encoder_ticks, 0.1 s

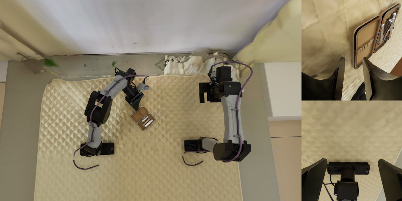R joints -5 84 79 -77 -1 -5, 243 -329 184, 15 0 -99, 0 -100 0, 86. L joints -27 131 91 -69 40 29, 241 77 22, -52 -47 -72, -55 -46 69, 29. Camera 70 -11 1111, 19 -1 -98, -3 -100 0
1992,3003,2950,1177,2036,1995,86,1740,3540,3079,1268,2508,2381,29

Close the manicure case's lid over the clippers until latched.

1991,2995,2950,1175,2034,1995,87,1738,3546,3075,1266,2500,2384,30
